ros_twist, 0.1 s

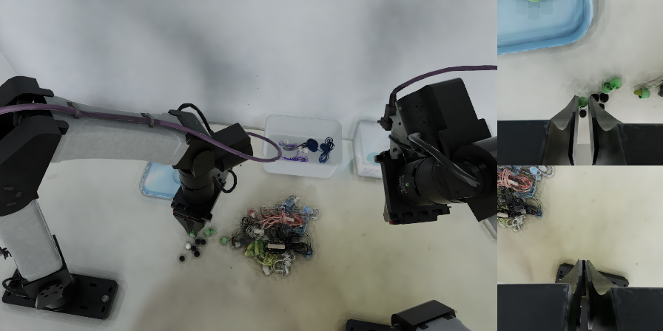R 162 -235 201, 39 11 -91, 26 -97 0, 4. L 160 95 22, -4 3 -100, -21 -98 -2, 10. Camera -107 -58 715, 53 8 -85, 16 -99 0

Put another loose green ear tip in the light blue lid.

right_twist: {linear: {x: 0.000, y: 0.000, z: 0.000}, angular: {x: 0.00, y: 0.00, z: 0.00}}
right_gripper: {position: 0.000}
left_twist: {linear: {x: 0.004, y: -0.002, z: -0.001}, angular: {x: -0.01, y: -0.03, z: 0.00}}
left_gripper: {position: 0.000}
